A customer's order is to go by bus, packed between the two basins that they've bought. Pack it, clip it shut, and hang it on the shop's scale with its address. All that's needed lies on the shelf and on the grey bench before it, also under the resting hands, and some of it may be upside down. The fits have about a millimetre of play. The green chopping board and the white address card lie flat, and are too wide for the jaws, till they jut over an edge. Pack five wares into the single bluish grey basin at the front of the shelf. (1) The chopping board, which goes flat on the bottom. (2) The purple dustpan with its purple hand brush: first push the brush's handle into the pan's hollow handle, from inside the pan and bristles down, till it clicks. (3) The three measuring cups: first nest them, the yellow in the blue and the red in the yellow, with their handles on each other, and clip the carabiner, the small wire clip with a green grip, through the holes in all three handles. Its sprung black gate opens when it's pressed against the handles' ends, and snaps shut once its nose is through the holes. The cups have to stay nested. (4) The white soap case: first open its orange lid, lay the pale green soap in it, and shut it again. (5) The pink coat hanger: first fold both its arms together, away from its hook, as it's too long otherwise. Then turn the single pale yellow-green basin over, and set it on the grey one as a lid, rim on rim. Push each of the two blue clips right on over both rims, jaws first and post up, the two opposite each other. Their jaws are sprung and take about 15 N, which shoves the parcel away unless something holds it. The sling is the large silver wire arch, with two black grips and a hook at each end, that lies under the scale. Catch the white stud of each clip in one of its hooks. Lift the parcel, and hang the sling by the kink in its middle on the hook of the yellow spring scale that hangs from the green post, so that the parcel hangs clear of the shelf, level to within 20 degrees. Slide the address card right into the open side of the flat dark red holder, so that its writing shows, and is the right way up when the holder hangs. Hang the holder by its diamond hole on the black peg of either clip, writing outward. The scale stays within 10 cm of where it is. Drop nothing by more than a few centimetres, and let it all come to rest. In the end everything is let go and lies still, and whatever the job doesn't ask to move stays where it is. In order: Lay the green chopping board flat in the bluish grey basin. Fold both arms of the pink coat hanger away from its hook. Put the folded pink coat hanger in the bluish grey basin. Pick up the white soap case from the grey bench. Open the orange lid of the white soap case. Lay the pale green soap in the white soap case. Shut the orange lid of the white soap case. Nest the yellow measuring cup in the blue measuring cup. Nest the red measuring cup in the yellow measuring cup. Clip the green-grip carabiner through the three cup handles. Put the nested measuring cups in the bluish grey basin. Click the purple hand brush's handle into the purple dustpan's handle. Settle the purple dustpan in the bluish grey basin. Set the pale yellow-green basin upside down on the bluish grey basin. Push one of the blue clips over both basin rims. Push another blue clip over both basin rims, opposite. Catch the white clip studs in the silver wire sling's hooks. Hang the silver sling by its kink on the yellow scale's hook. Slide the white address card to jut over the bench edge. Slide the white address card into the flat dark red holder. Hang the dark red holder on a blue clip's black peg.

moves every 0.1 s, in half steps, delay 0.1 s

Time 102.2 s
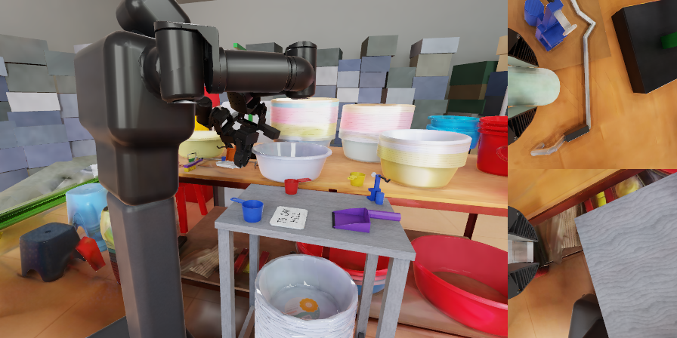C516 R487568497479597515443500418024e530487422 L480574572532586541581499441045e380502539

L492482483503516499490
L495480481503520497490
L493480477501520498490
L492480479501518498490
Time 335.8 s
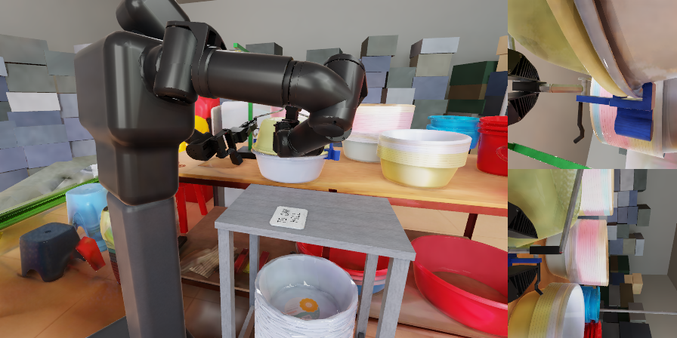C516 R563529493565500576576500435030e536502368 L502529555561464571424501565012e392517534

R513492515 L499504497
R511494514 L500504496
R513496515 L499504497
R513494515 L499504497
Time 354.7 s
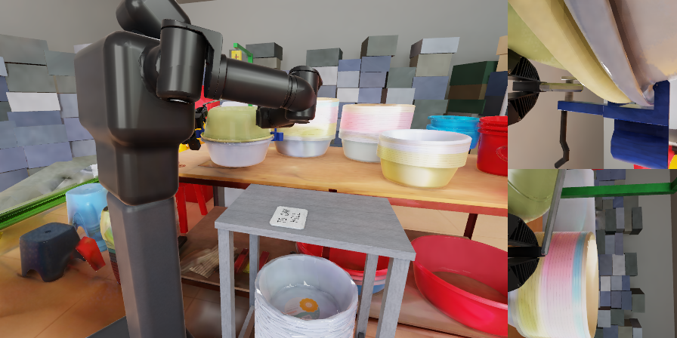C516 R523514558522497598598500478012e530502417 L438515576522462590403499524012e347506528

R498518499 L499514502
R499516497 L499512502e500514496
R499514497 L497510501e498512495
R498514499 L497510501
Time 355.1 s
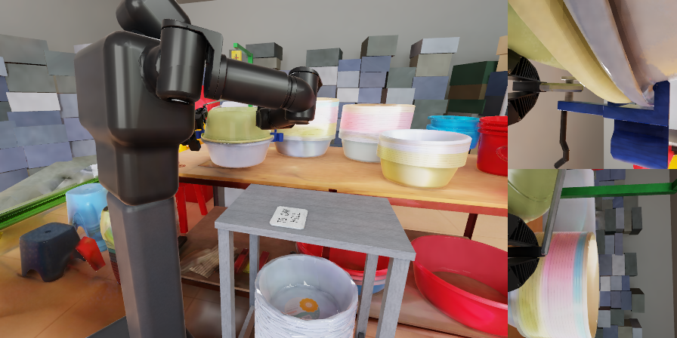C516 R523514558522497598598501478012e530502417 L438516576522462590403500524012e347507528

R498514499 L499508502
R499512497 L499508502
R499512497 L499508502
R499512497 L499508502
R498512499 L499508502
R498512499 L499506502
R498510499 L499506502
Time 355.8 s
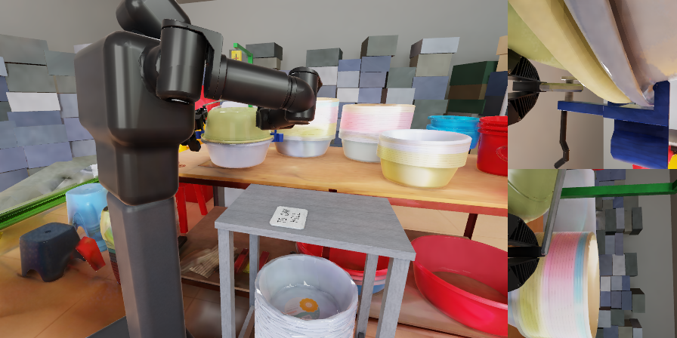C516 R523515558522497598598501478012e530503417 L439517576522462590403499524012e346508528

R498510499 L499504502
R498510499 L499504502
R498508499 L499504502
R498508499
R498506499
R498504499
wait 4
R500502500500500500515 L498500499500500500514
R500502500500500500515 L498500499500500500514
R500502500500500500513 L500500500500500500512
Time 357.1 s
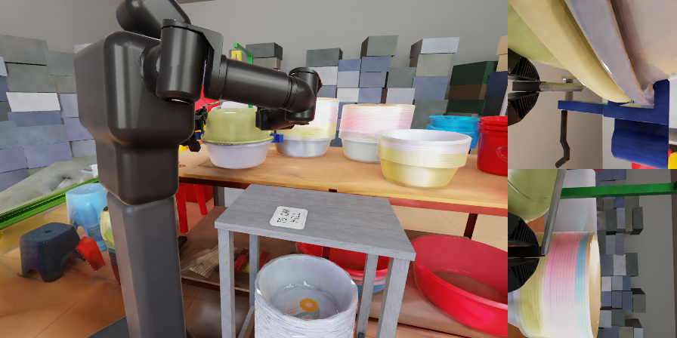C516 R523515558522497597598501478021e530503417 L438518576522463590403499523020e347508528

R500504500498500499505 L501496498501500498506
R500504500 L501494498
L503494499
L503494499
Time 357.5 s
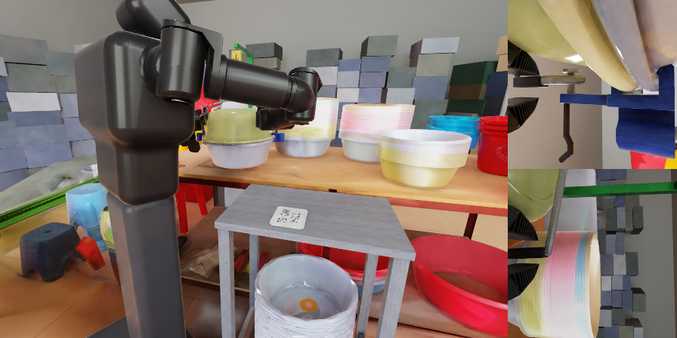C516 R523516558522498597597500478026e530503417 L438518576521463590403499523025e346508528

L503494497
R496502489 L501498487
R493502477 L499502478
R493502475 L499506473
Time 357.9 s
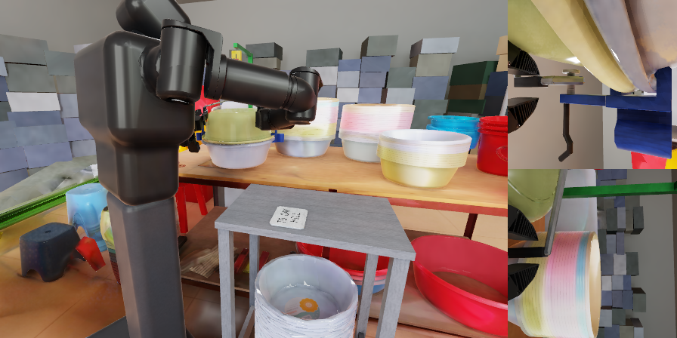C516 R523516555523498597597500477026e531502416 L437519575521463590402499522025e346508528

R492504479 L500504476
R493502482 L499504478
R493502482 L501502478
R496502485 L501502483
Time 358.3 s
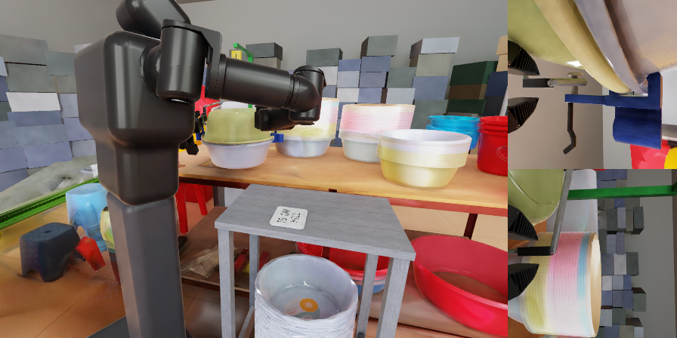C516 R522516551522498597597500478026e533502412 L436520571521463590403498522025e346509527

R495502487 L500500485
R495502487 L500500485
R494502489 L503500484e494512493
R496502489 L502500486e495514491
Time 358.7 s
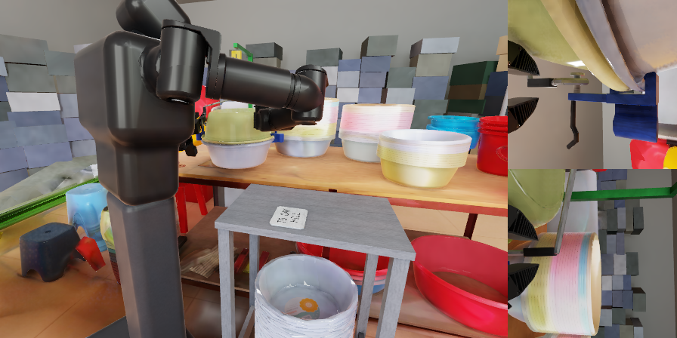C516 R521516549522498597597500478026e533502410 L436521568521463590403498522025e346510527

R496502489 L499498487
R498502490 L500496489
R497502492 L502496490
R497502492 L502496490
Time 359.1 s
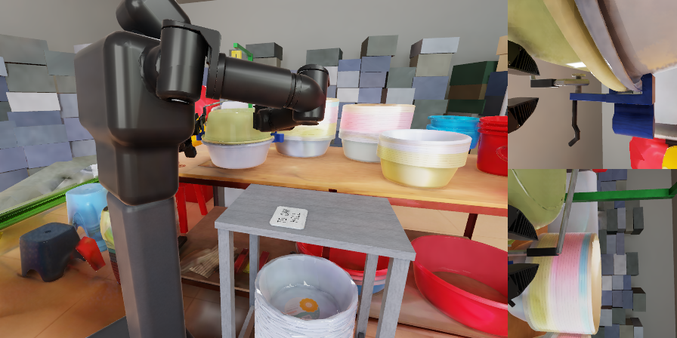C516 R521516547522498597597500478026e534502409 L435522567521463590403498522025e345511526

R497502492 L502496490
R497502492 L500498489
R497502492 L500498489
R497502492 L502498490e493512490
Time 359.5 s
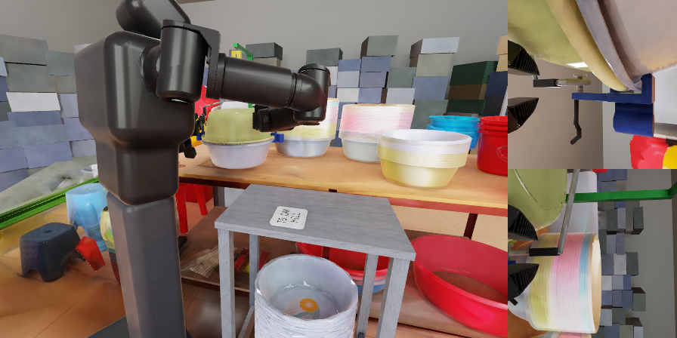C516 R520516545522498597597500478026e535502407 L435523565521463590403498522025e345512525

R497502492 L502498490e493514490
R497502492 L500498489
R497502492 L502496490
R497502492 L502494490
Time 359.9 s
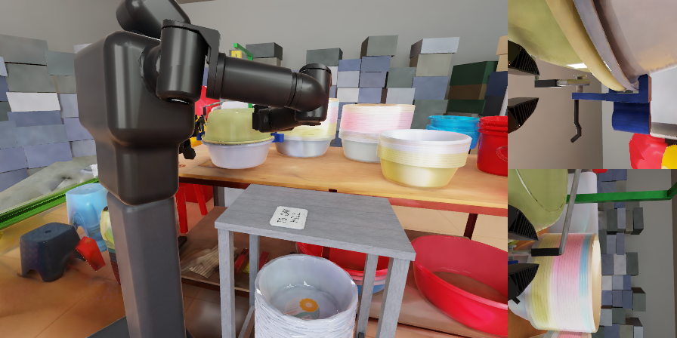C516 R520516544522498597597500478026e535502406 L435524564522463590403498523025e344513524

R498502495 L501494492
L502496495
L502496496
L503494497
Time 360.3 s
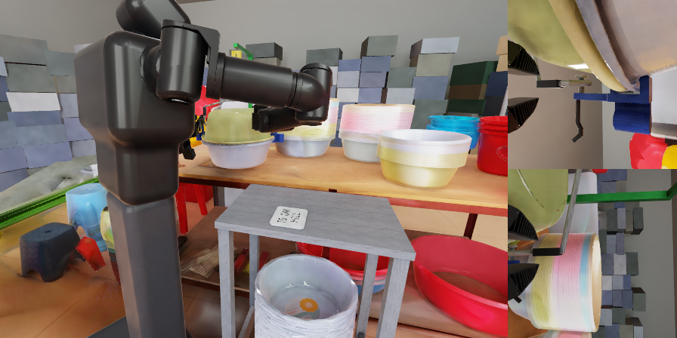C516 R520516543522498597598500478026e535502406 L435524563522463590403499523025e344513524

L503494499
L503494499
L503494499
L503494499
L503494499
L501494498
L501494498
L501496498
L501496498
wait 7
R506520476492500503500
R509538454482500505500
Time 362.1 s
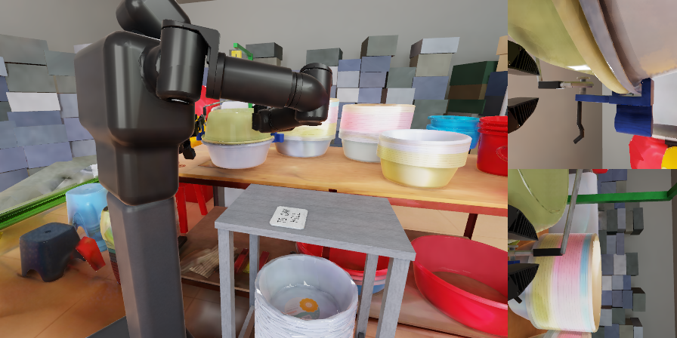C516 R520518541522500597597501478026e536501403 L435523563522463590403499523025e344513524

R512544444478500506500
R504522467488500501500
R505524465488500501506
R507536450482500505506
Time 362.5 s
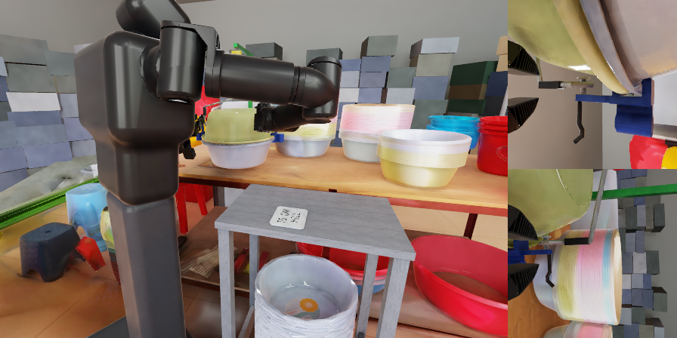C516 R522525532522513597597500477027e538499395 L435523563522463590403499523025e344513524

R512542444480500506505
R504524467488500503500
R505524465488500503511
R507534450483500504510
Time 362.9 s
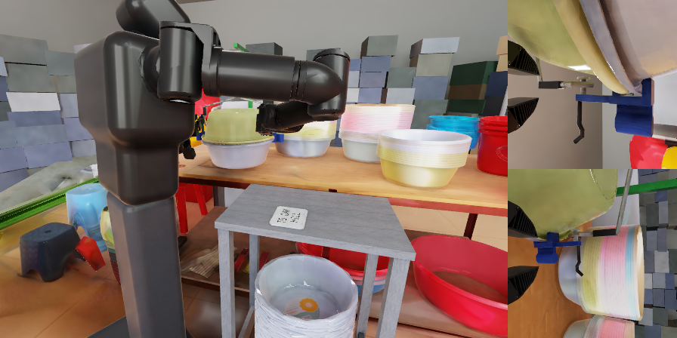C516 R524532523522525594597501477035e539497387 L435523563522463590403499523025e344513524

R511540441481502505507
R505524465488500503500
R505522465488500503511
R507534450483500504511
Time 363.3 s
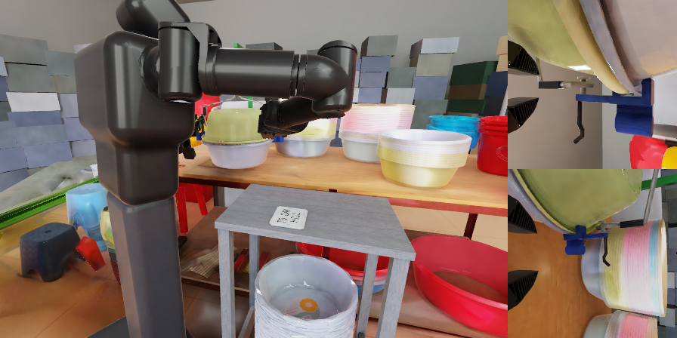C516 R525539513522536591597501476044e539494380 L435523563522463590403499523025e344513524

R508540442481500505508
R503524464488500503500
R505520465489500504510
R506532448482500505510
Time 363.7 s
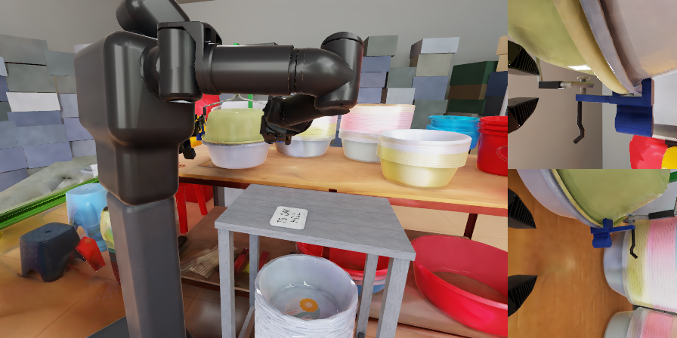C516 R527546504521546586597501476054e539493373 L435523563522463590403499523025e344513524

R510540439481502505507
R504522467490500502500
R503524464488500503509
R506532448482502505509
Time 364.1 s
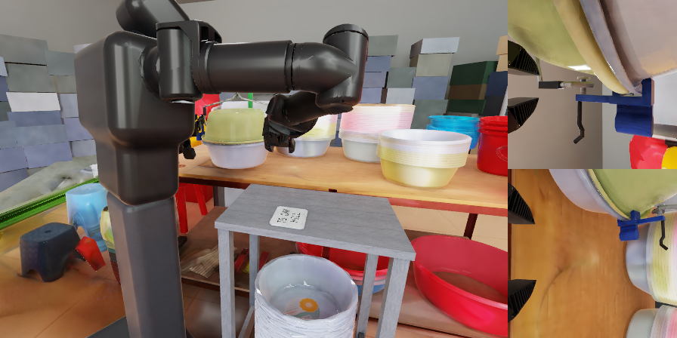C516 R528553494520557580597501475063e538491367 L435523563522463590403499523025e344513524

R509536440481502505507
R505522465488500503500
R505520465489500504500
R506530448485500504500
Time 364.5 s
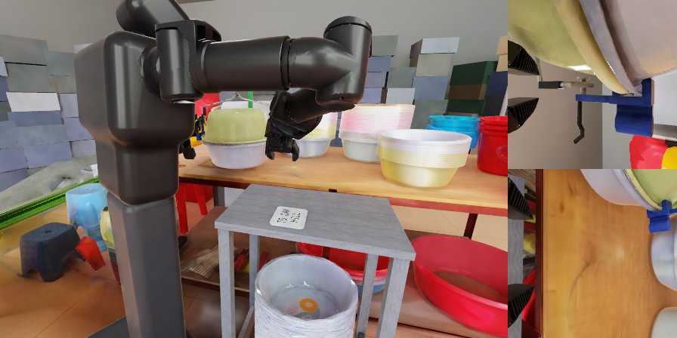C516 R530559484519566573597501474070e536490361 L435523563522463590403499523025e344513524

R508538438481502505500
R504522462488502503500
R504520462488500503500
R506530448483500504500
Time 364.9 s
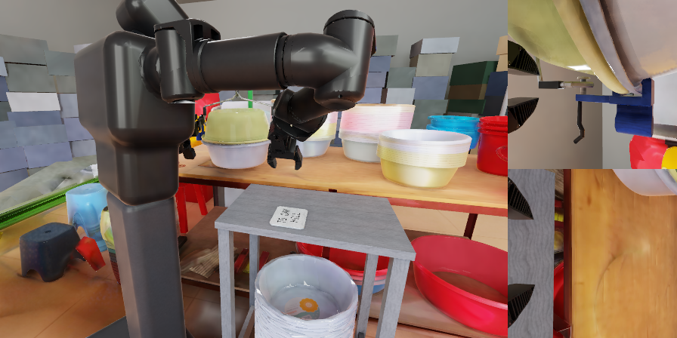C516 R531565474518574565596500473070e535489357 L435523563522463590403499523025e344513524

R507536440482502505500
R504522462489502504500
R506520461488502503500
R506528446482500505500
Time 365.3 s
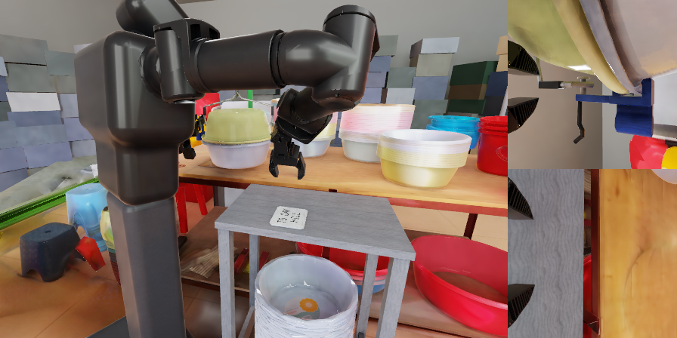C516 R531571463516581556596500472070e533489353 L435523563522463590403499523025e344513524

R508532442482502505500
R506520461489502504500
R506516467490502502500
R506516467490502502500
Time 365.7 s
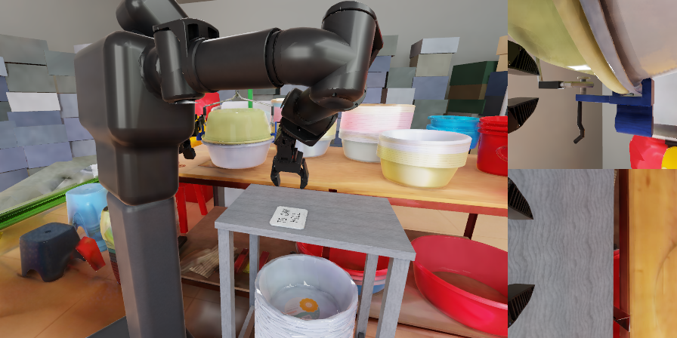C516 R532576454514587548596500471070e532489350 L435523563522463590403499523025e344513524

R507516470490502502500
R504514476492500503500
R504510482
R505508485496502500500
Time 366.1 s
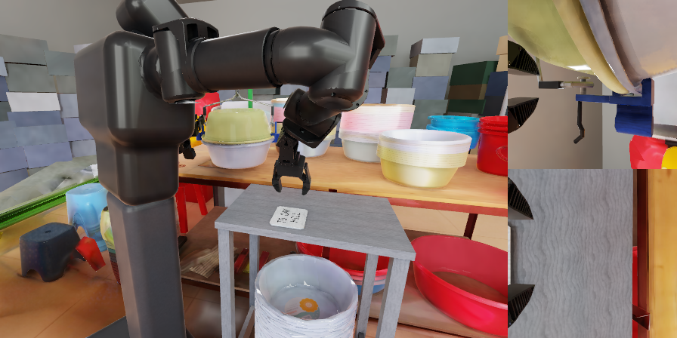C516 R533579449513589543596500471070e531489349 L435523563522463590403499523025e344513524

R501506487
R500506489496500500500
R501506487
R502506490497500503500
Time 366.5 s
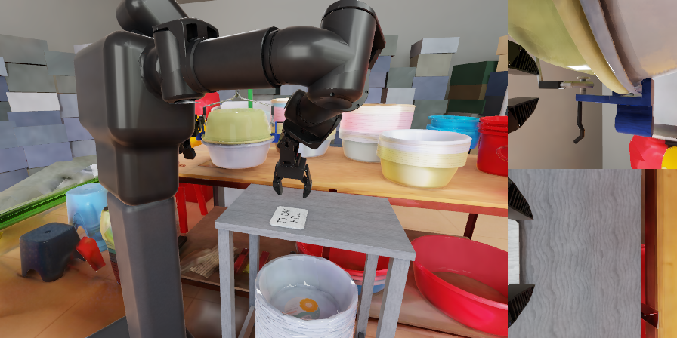C516 R533580446513590541596499471070e531489348 L435523563522463590403499523025e344513524

R502506490
R502502495
hold
hold
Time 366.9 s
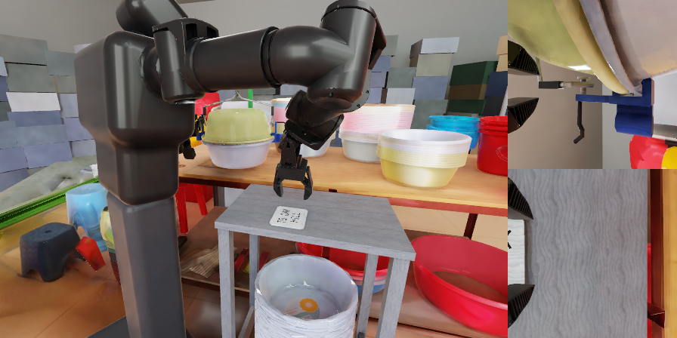C516 R533581445512591540596500470070e531489349 L435523563522463590403499523025e344513524

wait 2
R505520513
R508540526
R504542517
R501532507
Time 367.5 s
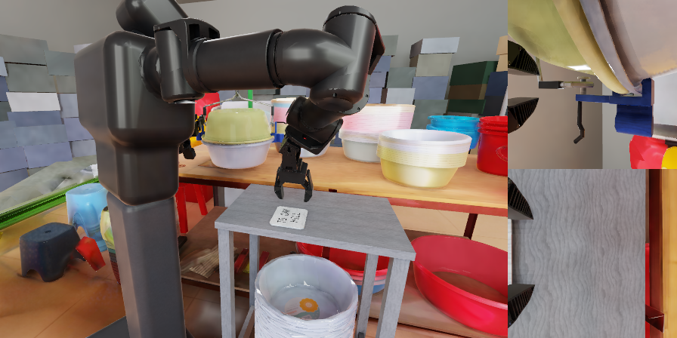C516 R535586448512591540596500471070e533490352 L435523563522463590403499523025e344513524

R501524503
R500520500
R494512484
R489506471
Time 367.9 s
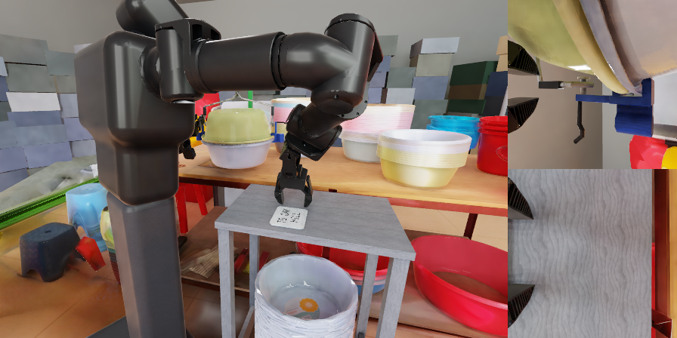C516 R535590448512591540596500471070e533491352 L435523563522463590403499523025e344513524

R487504466
R487502466
R485502465
R485502465
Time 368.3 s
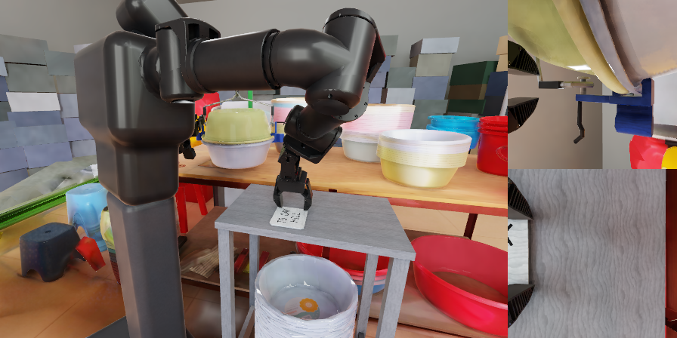C516 R533590441512591540596500470070e529491346 L435523563522463590403499523025e344513524

R486502468
R486502468
R487502466
R487504466
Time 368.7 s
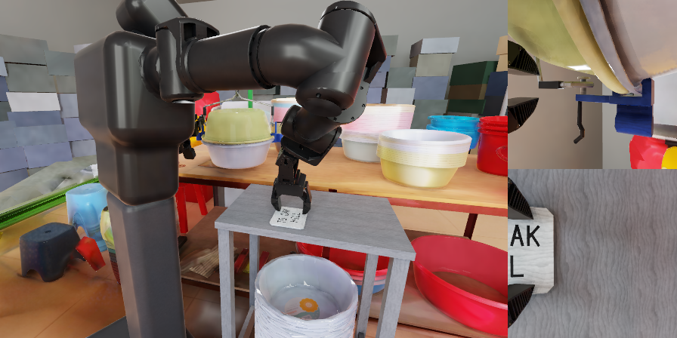C516 R531590434512591540596500471070e526491340 L435523563522463590403499523025e344513524

R489502480
R492502492
R497488501
R500472504
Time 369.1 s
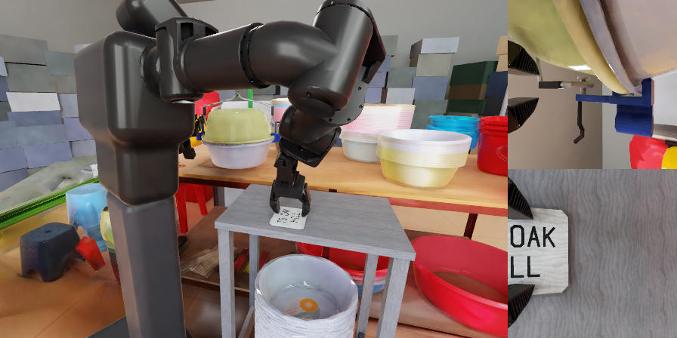C516 R529590431511591539596501471070e523491337 L435523563522463590403499523025e344513524

R506460511
R506460511
R505476509
R504490506
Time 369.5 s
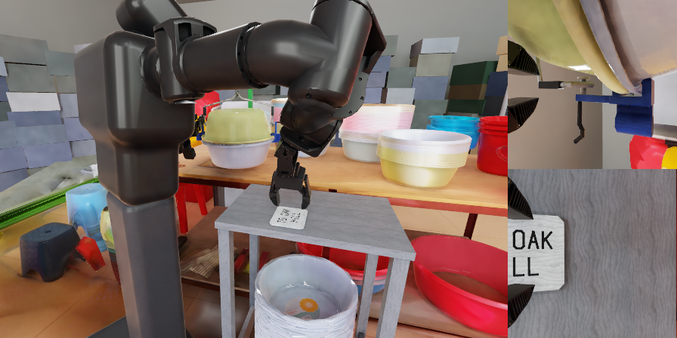C516 R530583433512591540596500471070e524490338 L435523563522463590403499523025e344513524

hold
hold
R509506528490500502500
R516514553483500504500
R520508544489500500500
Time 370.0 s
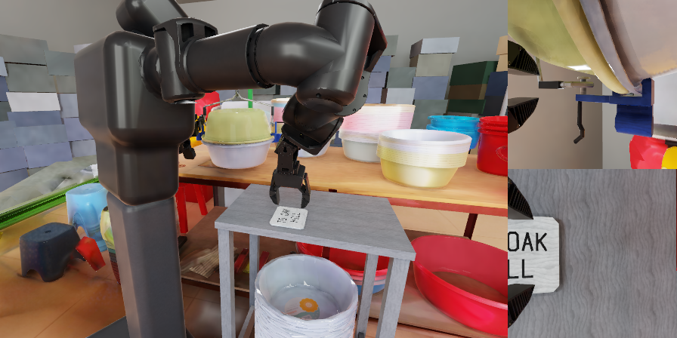C516 R531585438510594534596501471070e528490344 L435523563522463590403499523025e344513524

R517508531491500500500
R514510532489500504500
R516508538490500502500
R516508529491500500500
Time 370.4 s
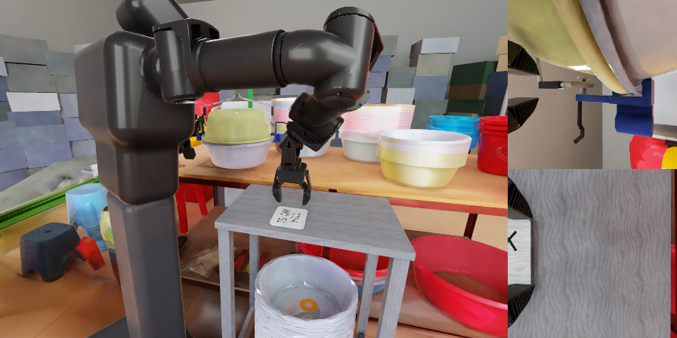C516 R533587445508596527596500471070e535489358 L435523563522463590403499523025e344513524

R511510520
R509512515497502501500
R503514508
R499514506497500501500
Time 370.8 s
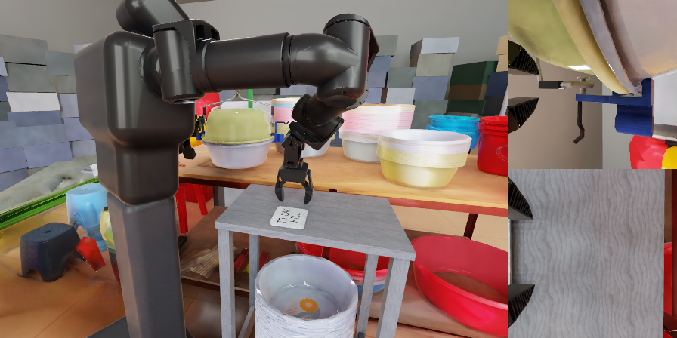C516 R535588449508597524596500470070e537489364 L435523563522463590403499523025e344513524

R499514502
R500514500
R501516498
R498512499
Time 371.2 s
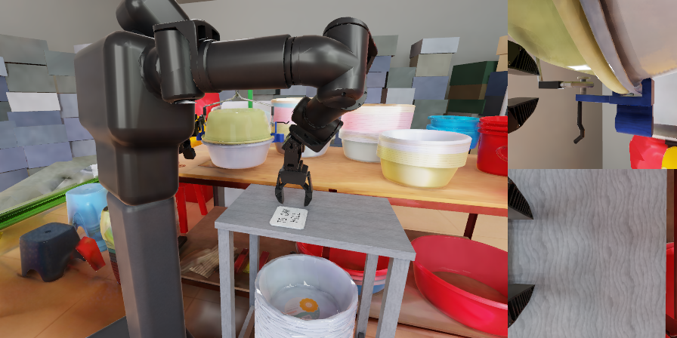C516 R535591449508597524596500471070e538489366 L435523563522463590403499523025e344513524

R499508497
R499504497
hold
hold
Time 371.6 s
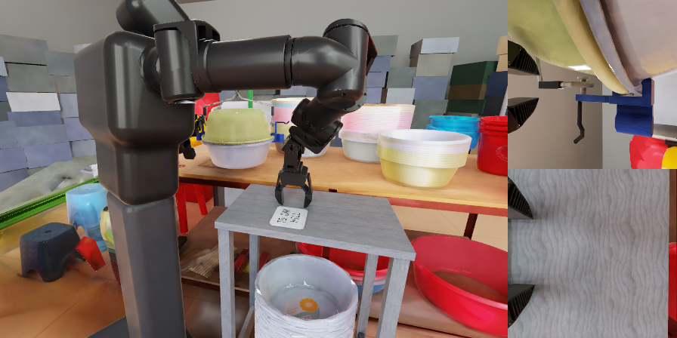C516 R535591449507597524596500471070e537490365 L435523563522463590403499523025e344513524

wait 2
R498504490
R495504482
R489502471
R487502466
R486504461
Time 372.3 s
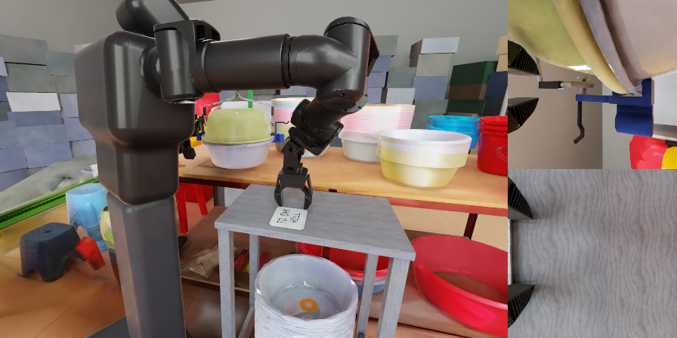C516 R534591444508597524596500470070e536490361 L435523563522463590403499523025e344513524

R485504459
R483506455
R483506453
R482508453
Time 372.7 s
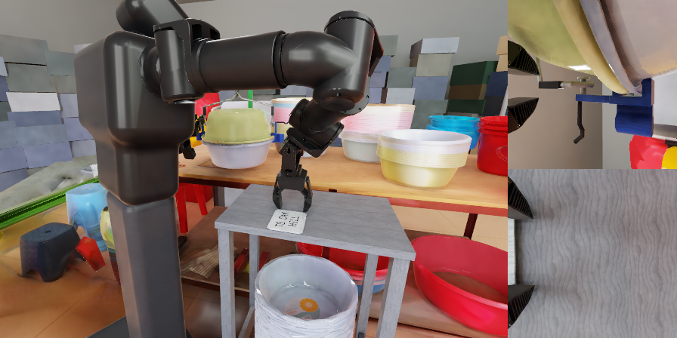C516 R532591438508596525595500470071e533490354 L435523563522463590403499523025e344513524

R480508452
R484508467
R491508481
R492508488
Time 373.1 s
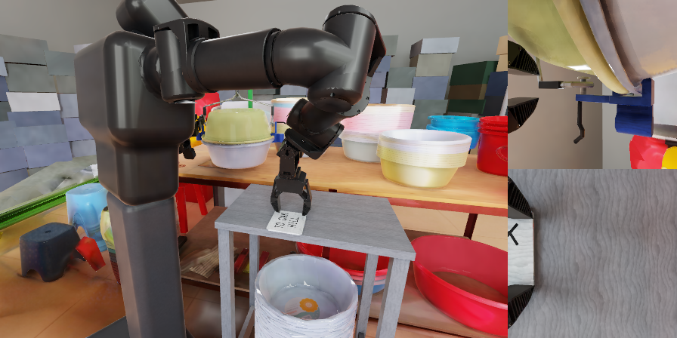C516 R530591433508596525595500470071e531490349 L435523563522463590403499523025e344513524

R493492490
R495478496
R503466508
R507460514
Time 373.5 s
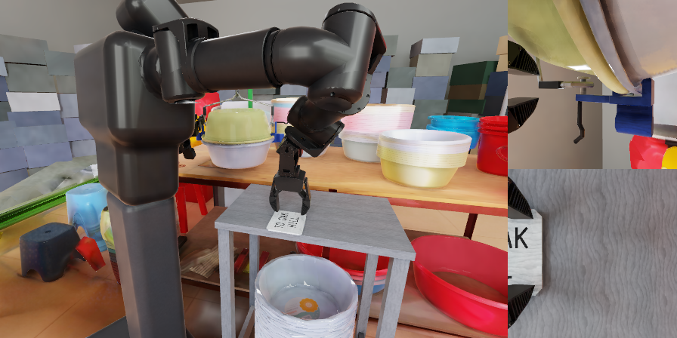C516 R529588432507597523596500470071e531489349 L435523563522463590403499523025e344513524

R505474509
R505488504
R502496501
hold
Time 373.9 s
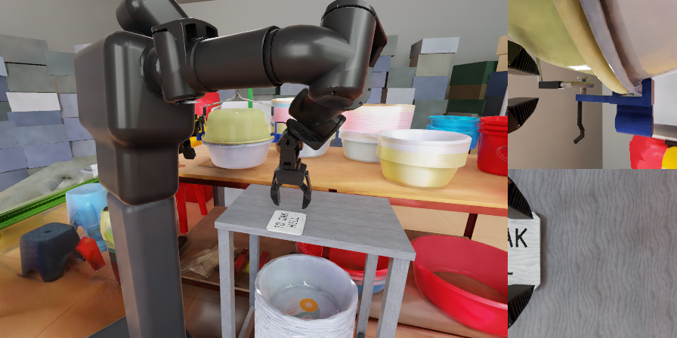C516 R530585433507597523596500471071e532488350 L435523563522463590403499523025e344513524

R501498503
R501498503
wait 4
R505506519
R508514532
R508518527
R504520517
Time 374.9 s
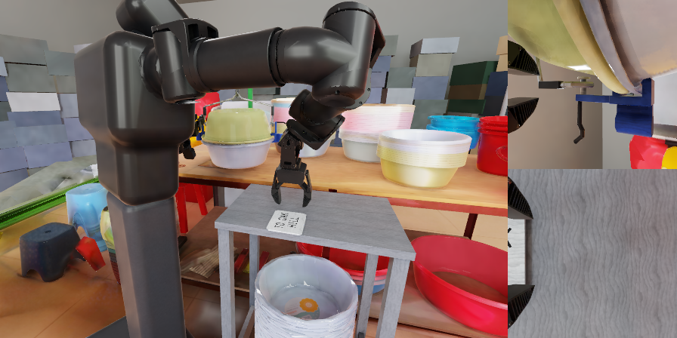C516 R532586438508597524596499471071e533488354 L435523563522463590403499523025e344513524

R501520512
R501518507
R502516501
R501516498
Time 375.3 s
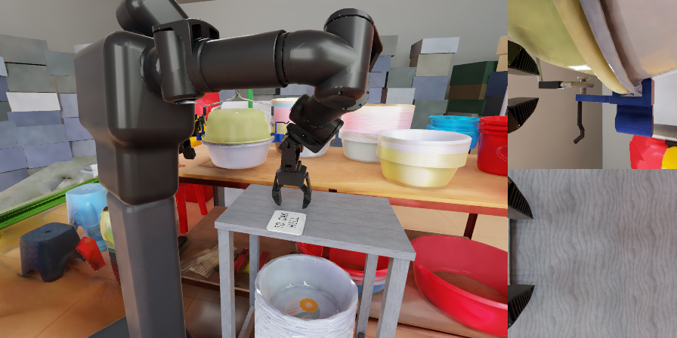C516 R532589441508597524596500471071e535489357 L435523563522463590403499523025e344513524

R500516496
R499516497
R499516497
R498514495
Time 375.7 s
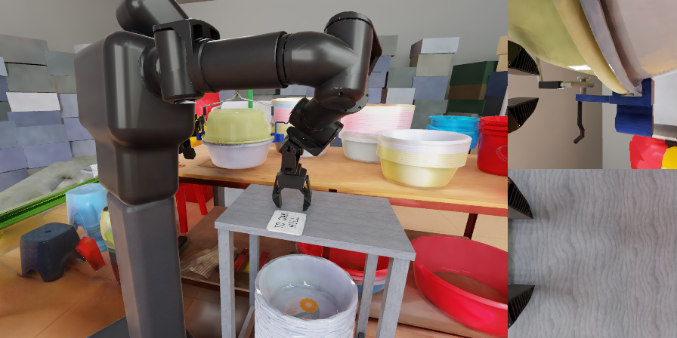C516 R532591441508597524596500471071e535490358 L435523563522463590403499523025e344513524

R498510495
R500506496
R499506497
R499506497
R500504496
R498504495
R498504495
R500506496
R500506496
R498504495
R498504495
R500506496
R500506496
R497504488
R494504480
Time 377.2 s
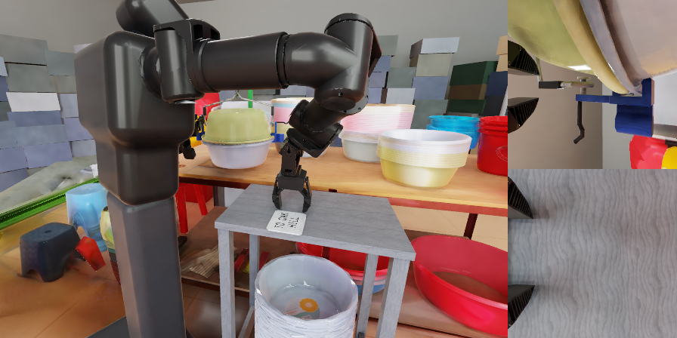C516 R532592441508597524596500471071e535490357 L435523563522463590403499523025e344513524

R493506477
R493506477
R491506476
R490506474
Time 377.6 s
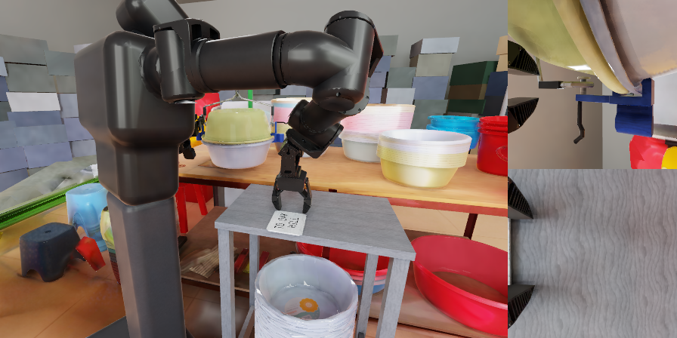C516 R531591438508597525596500470071e534490354 L435523563522463590403499523025e344513524

R489506471
R489508471
R489508471
R489508471
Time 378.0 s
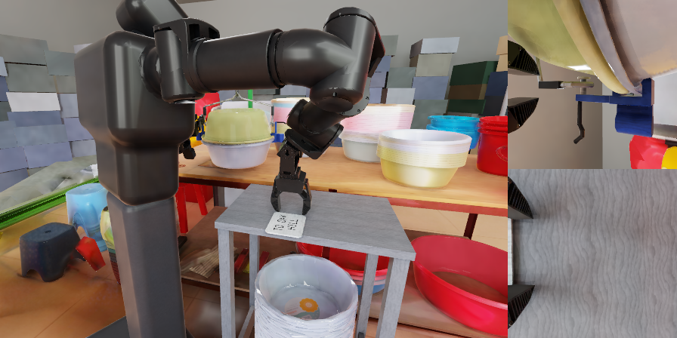C516 R531591435508596525595499470071e532490351 L435523563522463590403499523025e344513524

R491510476
R492510483
R493494486
R494476489
